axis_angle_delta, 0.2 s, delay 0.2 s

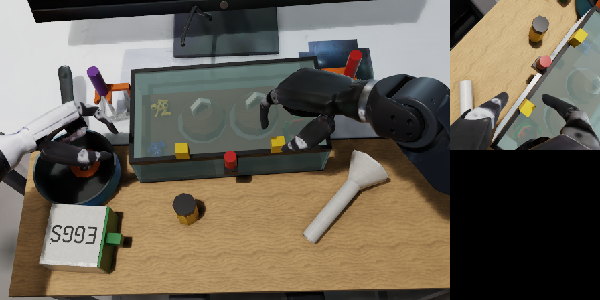R 465 -64 204, -20 39 -90, 77 63 11, 38, tips 16 90 172, 17 143 187, 0 93 117, -19 97 120, -36 103 117. L 474 196 182, -14 -85 -51, 98 -18 2, 34, tips -3 92 164, -3 145 176, 10 97 112, 24 100 112, 41 104 109. Camera 148 -4 874, 40 2 -91, -2 -100 -4

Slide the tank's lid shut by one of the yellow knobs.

right position: -0.2 -6.9 -0.2; rotation: 0.40 0.34 -0.85 9.4; gripper: 4.5; index: 0.0 0.0 0.0; middle: 0.0 0.0 0.0
left position: 0.1 0.1 -0.1; rotation: 0.23 0.63 0.74 0.3; gripper: 4.0; thumb: 0.0 0.0 0.0; index: 0.0 -0.1 0.0
